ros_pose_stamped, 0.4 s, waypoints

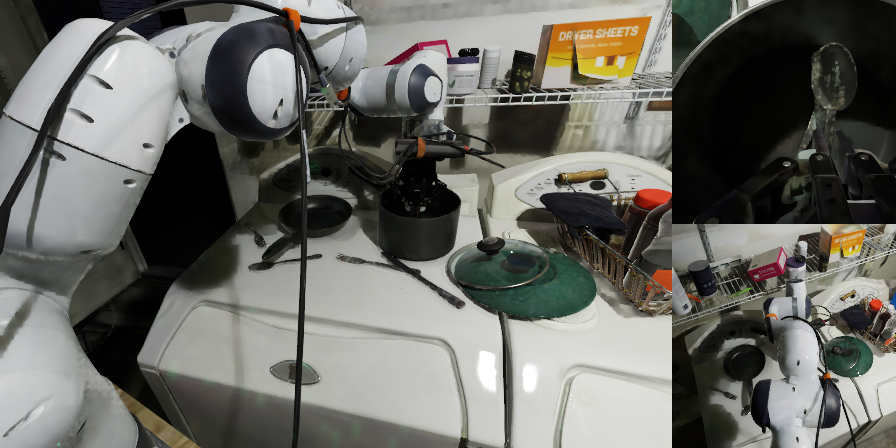R 655 -185 74, -25 -4 -97, -37 93 6, 7. Camera -17 -374 460, 74 45 -50, 48 -87 -6
pose: {position: {x: 0.6553, y: -0.1853, z: 0.0744}, orientation: {x: 0.189, y: -0.973, z: -0.004, w: 0.130}}
gripper: {position: 0.0068}

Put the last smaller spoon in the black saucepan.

pose: {position: {x: 0.6560, y: -0.1900, z: 0.0710}, orientation: {x: 0.177, y: -0.976, z: 0.021, w: 0.127}}
gripper: {position: 0.0323}
